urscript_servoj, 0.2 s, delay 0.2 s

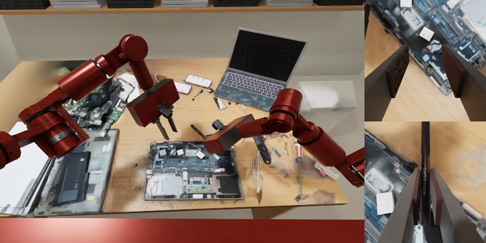R joints 152 -75 -140 -98 52 89 24, 476 -95 52, 40 41 -82, 64 -77 -7, 9. L joints -149 -104 141 -59 -63 99 70, 468 46 99, -27 -32 -91, -77 64 1, 36. Torso joints 578. Base. Head 0 52. Camera 113 0 605, 63 0 -78, 0 -100 0
servoj([2.6614, -1.3061, -2.4468, -1.7054, 0.9115, 1.5512, 0.4154]) # right
rq_move(231) # right
servoj([-2.6087, -1.8128, 2.4691, -1.0248, -1.0989, 1.7354, 1.2255]) # left
rq_move(159) # left
set_torso([0.578])
set_base([0.000, 0.000, 0.0000])
set_head([0.0000, 0.9051])

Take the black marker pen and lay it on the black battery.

servoj([2.7485, -1.5375, -2.5706, -1.6497, 0.8774, 1.5606, 0.4313]) # right
rq_move(255) # right
rq_move(158) # left
set_base([0.000, 0.000, 0.0012])
